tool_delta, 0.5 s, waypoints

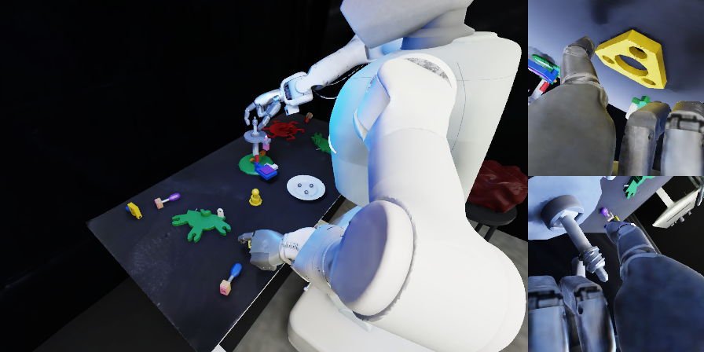R -36 430 872, -39 79 -46, 78 2 -62, 42, tips -51 -68 202, -48 -121 203, -26 -75 100, -5 -78 93, 13 -85 83. L -2 603 441, -6 86 50, -99 0 -13, 94, tips -58 45 197, -60 155 197, -25 77 99, -4 79 94, 15 84 84. Camera 622, 0 62 79, 100 0 0

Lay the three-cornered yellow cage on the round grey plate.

R500500500500500500503t500500500i500500500m500500500l500500500 L502500515499499501502t500501500i500500500
